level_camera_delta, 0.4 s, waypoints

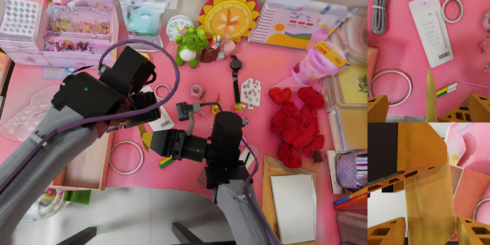R 3 593 133, -94 22 27, 28 93 24, 44. L -35 587 186, 20 95 23, 93 -26 25, 68. Camera 755, 13 95 27, 99 -14 0

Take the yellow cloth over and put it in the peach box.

R501505497502499501494 L511502499505500493482
